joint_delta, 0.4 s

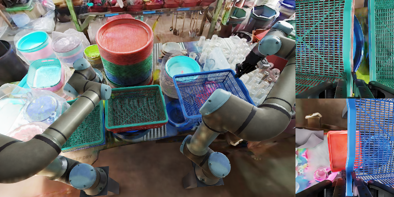R joints 45 -87 79 -73 -82 -49, 452 -558 1001, -1 23 -97, -7 97 23, 11. L joints 68 -94 110 -111 -99 -25, 470 267 858, 3 -16 -99, -6 98 -16, 10. Camera -148 14 1702, 57 -3 -82, -7 -100 -2

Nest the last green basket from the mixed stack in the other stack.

R500500500500500500489 L498490473535501498490
